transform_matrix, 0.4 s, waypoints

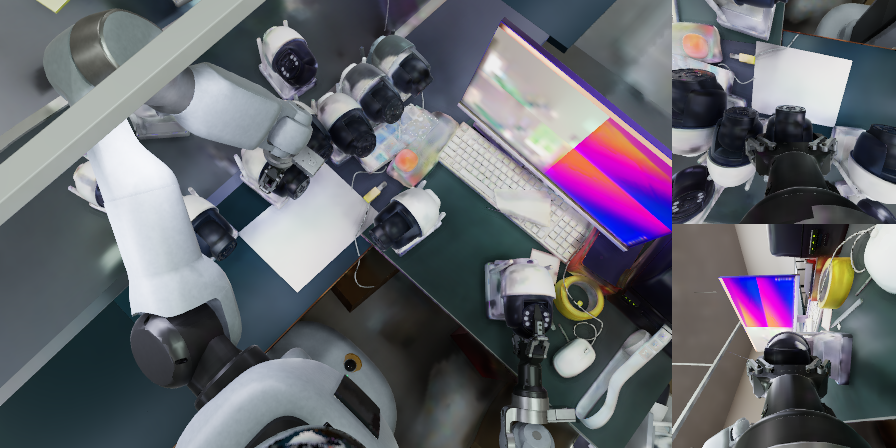R 483 -185 130, 77 63 7, 5 4 -100, 90. L 328 445 121, -2 13 -99, -99 -13 0, 100. Camera 117 67 1182, 19 18 -96, 68 -73 0
right matrix: 0.633 0.053 0.772 0.483 -0.774 0.044 0.632 -0.185 -0.001 -0.998 0.068 0.130; gripper: 0.090
left matrix: 0.127 -0.992 -0.023 0.328 -0.982 -0.129 0.135 0.445 -0.137 0.005 -0.991 0.121; gripper: 0.100

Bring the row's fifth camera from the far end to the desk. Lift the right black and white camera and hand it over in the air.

right matrix: 0.634 0.059 0.771 0.482 -0.773 0.046 0.633 -0.186 0.002 -0.997 0.074 0.172; gripper: 0.049
left matrix: 0.128 -0.991 -0.026 0.325 -0.982 -0.130 0.136 0.444 -0.138 0.008 -0.990 0.160; gripper: 0.059
